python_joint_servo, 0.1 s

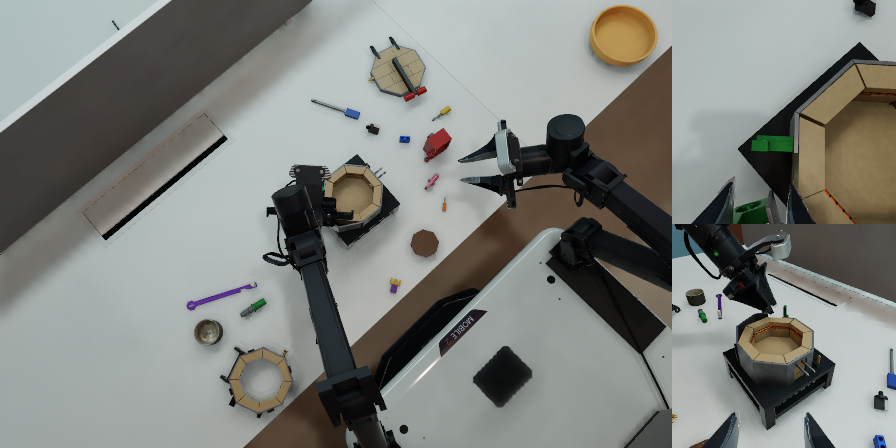R joints -4 49 33 -7 -51 -20, 279 -190 221, 63 73 -26, 76 -65 0, 38. L joints -25 114 98 -37 13 20, 460 52 128, 40 -45 -80, -74 -67 1, 30. Camera 204 200 1200, 17 -13 -98, -69 -73 -2
right.servo_j([-0.076, 0.848, 0.580, -0.121, -0.897, -0.341])
right.gripper.move(0.038)
left.servo_j([-0.439, 1.986, 1.709, -0.654, 0.218, 0.343])
left.gripper.move(0.030)

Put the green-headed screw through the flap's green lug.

right.servo_j([-0.069, 0.853, 0.590, -0.120, -0.938, -0.339])
left.servo_j([-0.447, 1.879, 1.655, -0.626, 0.122, 0.200])
left.gripper.move(0.031)
